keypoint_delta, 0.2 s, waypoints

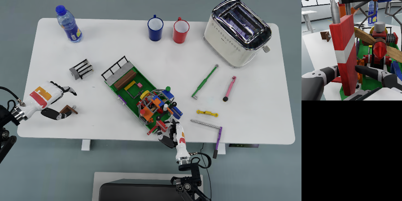R 34 921 178, -83 16 54, 55 9 83, 9, tips -8 116 202, -9 150 204, -16 119 145, -37 123 145, -55 128 144. L -290 799 233, 55 83 -4, 39 -22 89, 64, tips -16 103 186, -13 193 188, 1 134 131, 21 141 129, 39 150 128. Camera 1023, 0 96 29, 100 0 0

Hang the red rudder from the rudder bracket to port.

R500505500505501508495500493t500499500i500500500m500500500 L500500500502499504499501496t500500500i500500500
